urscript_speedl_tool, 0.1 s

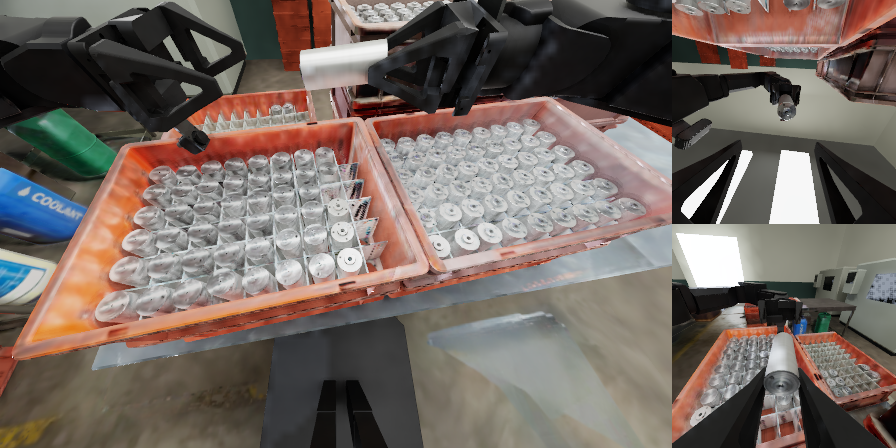R 46 91 247, -99 10 3, 3 -2 100, 34. L -120 90 241, 100 -1 -3, 3 0 100, 83. Base. Camera 444, 0 87 50, 100 0 0

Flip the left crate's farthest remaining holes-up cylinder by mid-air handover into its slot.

speedl(in_tool([-0.038, -0.009, -0.007, 0.01, -0.61, 0.03]), a=5) # right
rq_move(209) # right
speedl(in_tool([-0.001, -0.018, -0.097, 0.11, 0.00, 0.00]), a=5) # left
rq_move(40) # left
set_base([0.000, 0.000, 0.00])
